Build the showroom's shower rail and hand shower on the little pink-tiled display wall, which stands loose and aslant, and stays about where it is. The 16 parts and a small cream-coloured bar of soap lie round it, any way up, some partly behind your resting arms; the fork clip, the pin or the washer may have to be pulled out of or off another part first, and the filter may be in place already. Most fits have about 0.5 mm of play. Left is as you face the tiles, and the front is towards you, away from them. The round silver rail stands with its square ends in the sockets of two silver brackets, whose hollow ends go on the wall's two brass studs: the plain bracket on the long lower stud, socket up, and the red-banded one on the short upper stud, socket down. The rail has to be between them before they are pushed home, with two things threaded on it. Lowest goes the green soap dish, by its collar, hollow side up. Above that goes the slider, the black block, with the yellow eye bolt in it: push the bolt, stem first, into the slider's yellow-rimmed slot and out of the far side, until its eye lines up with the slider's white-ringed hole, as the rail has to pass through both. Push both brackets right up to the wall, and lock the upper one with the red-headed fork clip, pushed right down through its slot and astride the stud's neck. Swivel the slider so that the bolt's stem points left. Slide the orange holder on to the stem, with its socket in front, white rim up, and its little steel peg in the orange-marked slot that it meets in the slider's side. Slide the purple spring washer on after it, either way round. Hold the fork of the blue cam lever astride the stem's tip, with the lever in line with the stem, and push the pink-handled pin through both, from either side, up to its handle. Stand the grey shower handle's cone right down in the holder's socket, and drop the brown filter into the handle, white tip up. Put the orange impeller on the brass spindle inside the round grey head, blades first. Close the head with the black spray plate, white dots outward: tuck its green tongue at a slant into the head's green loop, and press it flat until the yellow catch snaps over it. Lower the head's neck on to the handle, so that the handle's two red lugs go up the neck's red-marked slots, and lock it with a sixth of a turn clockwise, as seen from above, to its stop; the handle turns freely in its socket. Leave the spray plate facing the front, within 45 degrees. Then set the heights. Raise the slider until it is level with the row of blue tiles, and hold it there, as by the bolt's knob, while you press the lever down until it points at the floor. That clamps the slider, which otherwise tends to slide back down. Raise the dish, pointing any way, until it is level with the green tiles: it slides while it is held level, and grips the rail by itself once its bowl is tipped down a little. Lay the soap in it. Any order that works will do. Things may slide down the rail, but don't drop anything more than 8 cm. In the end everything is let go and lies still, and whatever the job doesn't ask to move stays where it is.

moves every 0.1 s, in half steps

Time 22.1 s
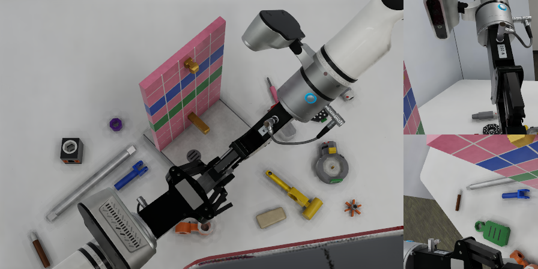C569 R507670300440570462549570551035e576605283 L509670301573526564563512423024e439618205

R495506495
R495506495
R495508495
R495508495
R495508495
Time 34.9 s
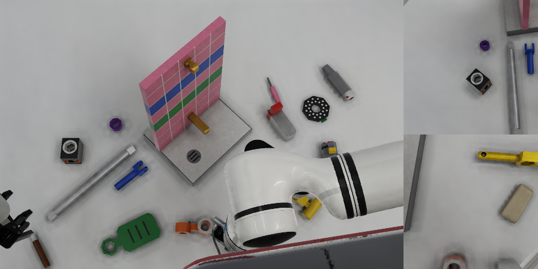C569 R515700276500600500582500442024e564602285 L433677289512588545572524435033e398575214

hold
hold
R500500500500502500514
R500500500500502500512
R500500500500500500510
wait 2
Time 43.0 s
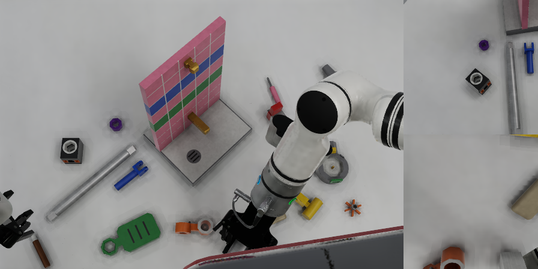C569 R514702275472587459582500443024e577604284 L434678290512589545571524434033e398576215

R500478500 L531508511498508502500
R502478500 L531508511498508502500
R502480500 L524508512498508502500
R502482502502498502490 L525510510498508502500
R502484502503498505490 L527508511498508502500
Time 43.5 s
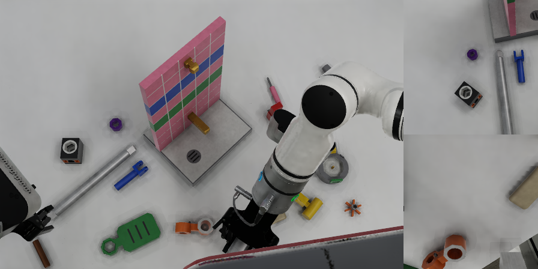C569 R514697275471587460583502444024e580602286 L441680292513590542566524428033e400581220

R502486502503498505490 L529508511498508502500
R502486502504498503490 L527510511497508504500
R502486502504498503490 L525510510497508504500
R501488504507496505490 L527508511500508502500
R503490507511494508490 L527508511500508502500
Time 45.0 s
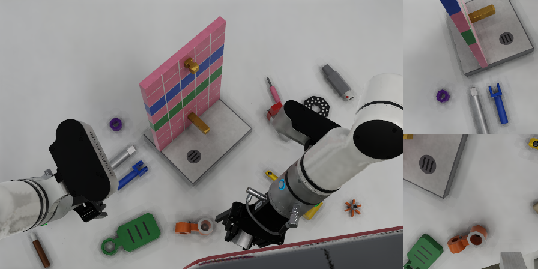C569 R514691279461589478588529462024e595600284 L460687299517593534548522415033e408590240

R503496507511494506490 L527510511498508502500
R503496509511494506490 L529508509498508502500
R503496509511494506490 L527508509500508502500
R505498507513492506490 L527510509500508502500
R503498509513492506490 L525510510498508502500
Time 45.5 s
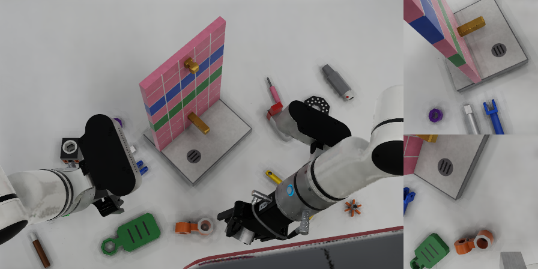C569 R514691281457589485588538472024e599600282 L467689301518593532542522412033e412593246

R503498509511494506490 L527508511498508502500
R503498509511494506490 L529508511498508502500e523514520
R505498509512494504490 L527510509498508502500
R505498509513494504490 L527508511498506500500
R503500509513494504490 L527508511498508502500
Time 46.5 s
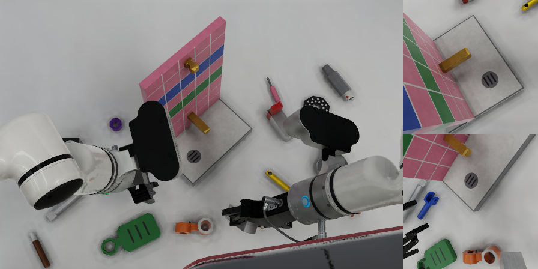C569 R516691286450587500587549493024e606601277 L480693306519595525529519406033e423596256

R504502511514492502490 L529508509500508502500
R502500511513494504490e512512478 L531508509500508500500
R503502509512494504490e512512476 L527510509498508500500
R501502516521492506490 L517506507
R500504522529486507490 L506502503
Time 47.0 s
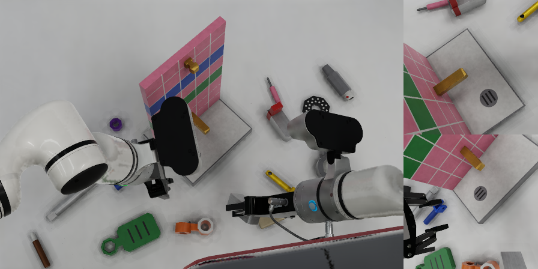C569 R516691291447584510585552509024e609603271 L485695308521595523524518405033e428596260

R502508523532484505490
R504508527534486506490
R504506515520494503490
R502506512518494501490
R498506522528488503490
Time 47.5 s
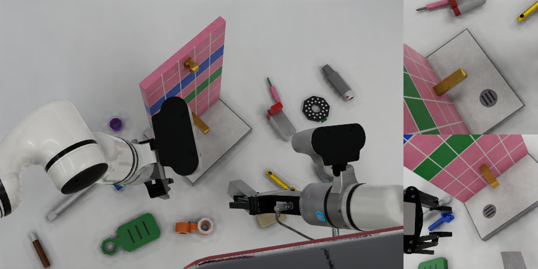C569 R517693296443578524581550531024e612607263 L485695308521595523524518405033e428596260

R499506516520492501490
R501508516520494499490
R498506524528490501490
R499506516520494501490
R497506516520496499490
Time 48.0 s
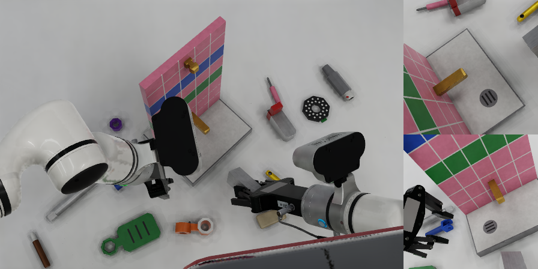C569 R517694301441572536578541547024e611611254 L485695308521595523524518405033e428596260

R496506526529492499490
R495506515518494499490
R495506517520496499490
R492504525529492499490
R496508513518496499490
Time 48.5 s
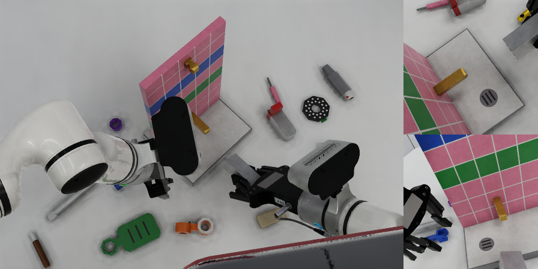C569 R516696307439564547575527560024e607616244 L485695308521595523524518405033e428596260

R493502515519496497490
R492502521525494496490
R491504517521496497490
R490504512519498497490
R487500516521498497490
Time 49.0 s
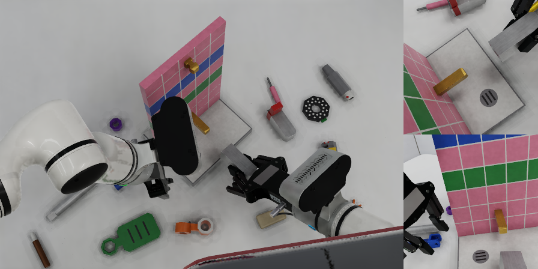C569 R515697312439556556573511568024e599620235 L485695308521595523524518405033e428596260

R488502512516498499490
R490500511514498498490
R490500511510500500490
R488500508506500501490
R488498508
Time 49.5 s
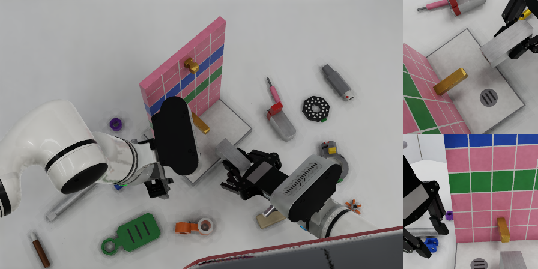C569 R513697314439551561572503569024e591623231 L485695308521595523524518405033e428596260

R492498511504500499490
R494498511
R493498507504500501490
R495498507
R493498505
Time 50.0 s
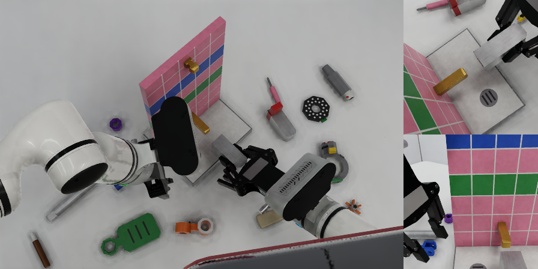C569 R512697316439550562572500570024e588623231 L485695308521595523524518405033e428596260

R495498505
R495500507
R497500508
R497500506
R497500506
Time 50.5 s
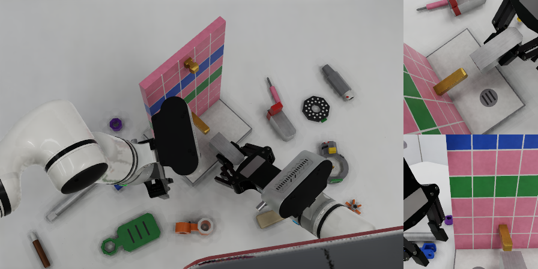C569 R511697317439550562571500570024e587623232 L485695308521595523524518405033e428596260

R497498506
R495498505
R495498505
R495498505
R497498508
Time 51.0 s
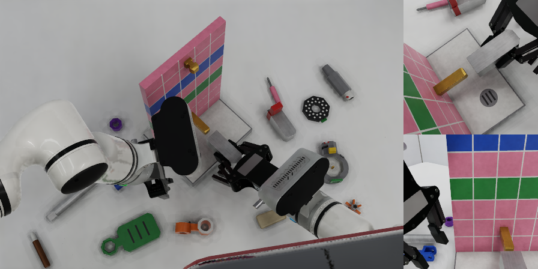C569 R509697318439549562571500570024e587624233 L485695308521595523524518405033e428596260

R497500508
R497500506
hold
hold
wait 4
R500486490491496507490 L503480492509512495500
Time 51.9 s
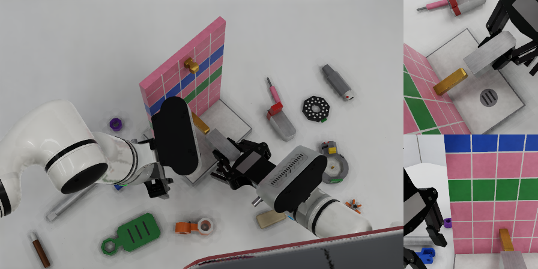C569 R508696318438550561572503570024e588623235 L486694308522595524522519404033e427596259

R497470479483490515490 L507460485520524491500
R504462478483486515490 L503454480524528492500
R510468477482486513490 L501456480524528492500
R504466476482486513490 L503456480526528492500
R504464476482486513490 L501454480526526492500
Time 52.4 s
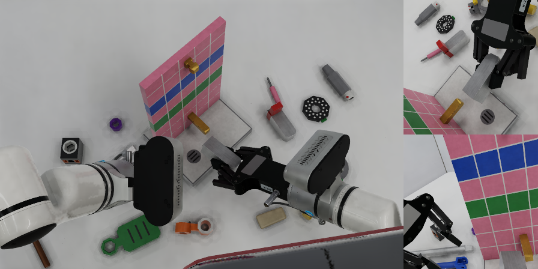C569 R507688311425549545562527574024e605617248 L488683304536586536500539408033e415593249

R502462476482486513490 L503454480526524492500
R502462476480486513490 L503454480528524492500
R500462476480484513490 L504456478527524494500
R500462476480484513490 L504454478527522494500
R500462476480486511490 L505454481529522495500
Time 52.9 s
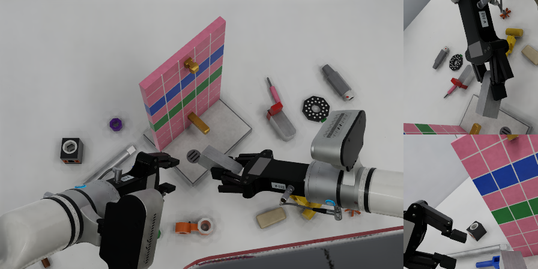C569 R507678304415546526548549573024e613607262 L490670299550572547484561423033e406589236

R500462476478486510490 L506454479531522495500
R500462474478486510490 L506454479531520497500
R502464476478486509490 L506454479531518497500
R502480486487490504490 L502472488519510497500
R502492500 L499492494
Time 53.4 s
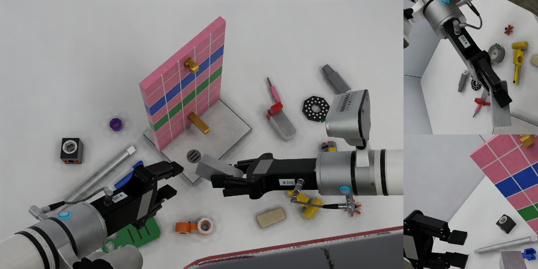C569 R506671299410543510537563568024e614599272 L491661295559560554475577441033e403588223

hold
hold
R504502499
R504502499
hold
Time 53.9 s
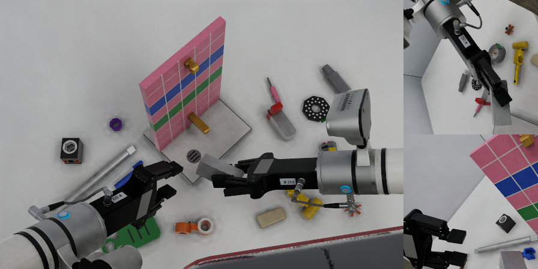C569 R506671299410543509537563568024e614598272 L491661295559560554475577442033e403588223

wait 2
L510506504
L521512508
L527514509
L529514507
L527514507
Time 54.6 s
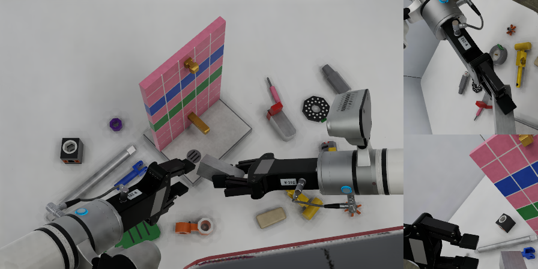C569 R506671299410543509537563568024e614598272 L496664297559560554475577442033e406593224

L522510504
L517510505
L517512507
L517512507
L517510507
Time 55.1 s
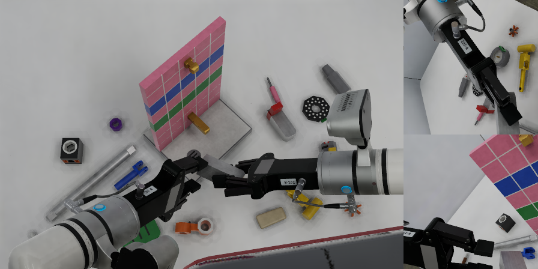C569 R506671299410543509537563568024e614598272 L500666299559560554475577442033e409597226

L515510507
L513510504
L512510504
L510506504
L510506504
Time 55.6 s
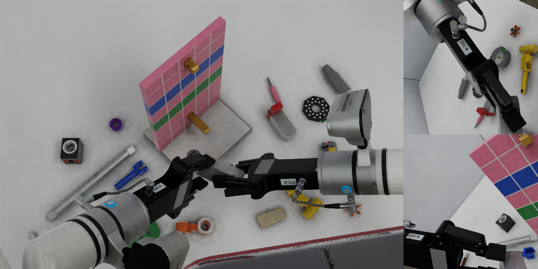C569 R506671299410543509537563568024e614598272 L502668300559559554475578442033e411600228

L508506503
L508508503
L508506503
L508506503
L506506503
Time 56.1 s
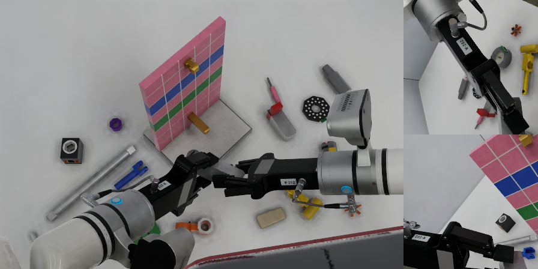C569 R506671299410543509537563568024e614598272 L503669301559560554475577442033e412601229

L506504501
L506502501
L506504501
L504506503
L506504503
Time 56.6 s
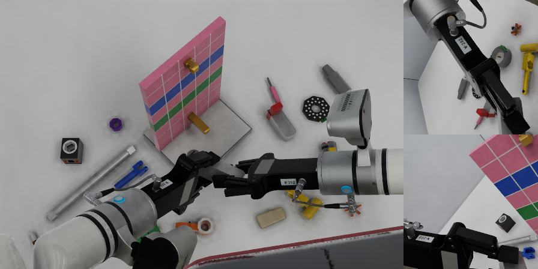C569 R506671299410543509537563568024e614598272 L504670302559560554475577442033e413601229

L506504501
L506504501
L506504501
L508504501
L506504501
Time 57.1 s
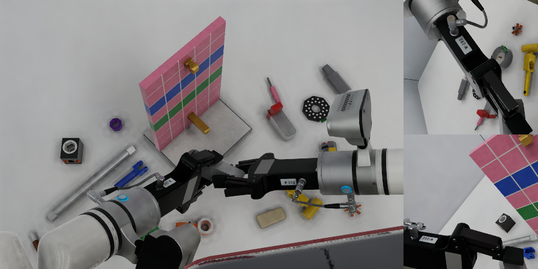C569 R506671299410543509537563568024e614598272 L505671302559560554475577442033e414602230

L506504503
L506504503
L504502501
hold
hold
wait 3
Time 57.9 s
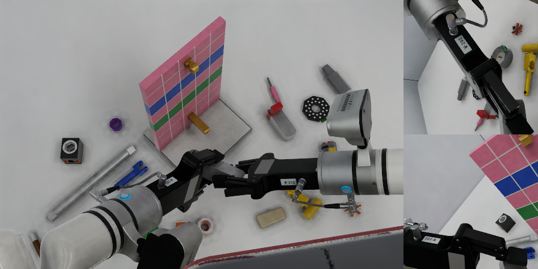C569 R506671299410543509537563568024e614598272 L505671303559560554475577442033e414603231

L502500498500500500467
L502500498500500500467
L500500500500500500477
L500500500500500500477
L500500500500500500477
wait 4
R500498500500500500514
R500498500500500500510
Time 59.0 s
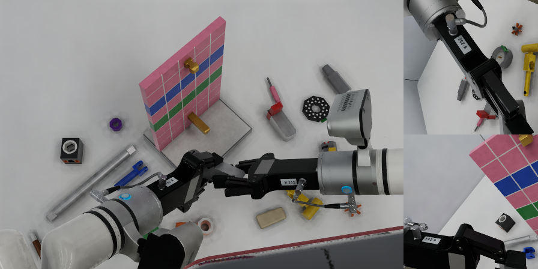C569 R506671299410543509537563568029e615598272 L505671303559560554475577442024e414603231

R500500500500500500508
hold
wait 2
R510496500 L500500500494498501490
R521490497 L500500498488496500490
R529486497 L502496498486496498490
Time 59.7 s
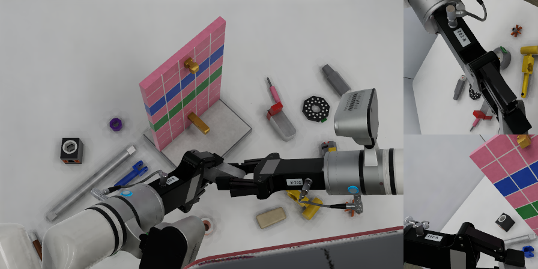C569 R509670298410543509537563568033e616597271 L506672302558562552477574437024e414601234

R523488498 L500498500490498500490
R522490500504500501500 L498500500490498500490
R525488498 L498500500486496500490
R529488497504500501500 L498498500484494499490
R518492499 L502496500492496501490
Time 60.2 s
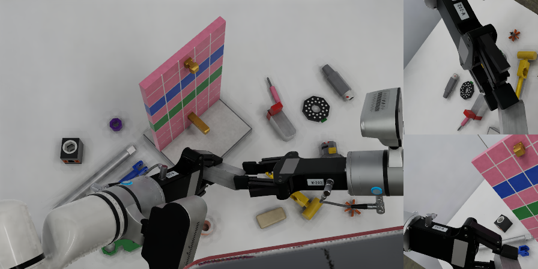C569 R515667298410542510537562569033e621594268 L505672302557568546480566428024e413597241

R516494499516494501500 L500498500488496500490
R516492501532490501500 L500498498480492499490
R520496501536490502500 L500498502478492500490
R518496501534490502500 L500498500477492502490
R514496500534490502500 L498498502477490502490
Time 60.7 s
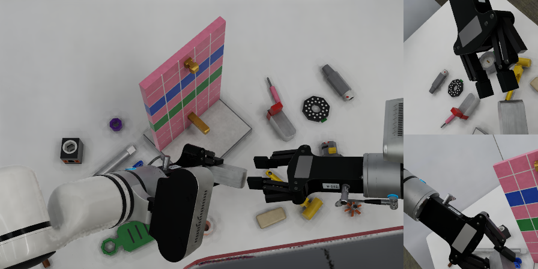C569 R519665299408538514529539587033e623596262 L506672301554576537486551415024e415592250

R512498502536490502500 L496500501477488502490
R510500502534492502500 L497498504479488503490
R508500501535492500500 L500498502479490503490
R506500501536492500500 L500498502477490504490
R506500503536492500500 L498498502477488504490
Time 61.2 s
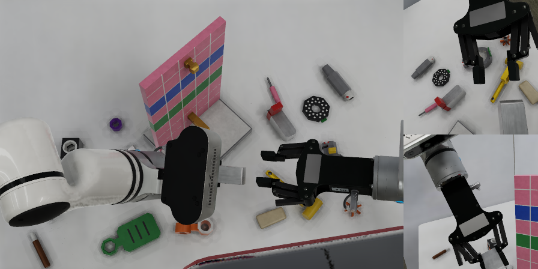C569 R521665300407532518521506598033e622600256 L505672300549584525494532405024e418586260

R504500503535494500500 L500496502479488505490
R503500505535494500500 L498498502479488505490
R503502505536494500500 L502498500479486505490
R501504504536494500500 L502498498479486505490
R499504504535494500500 L504498499479488505490
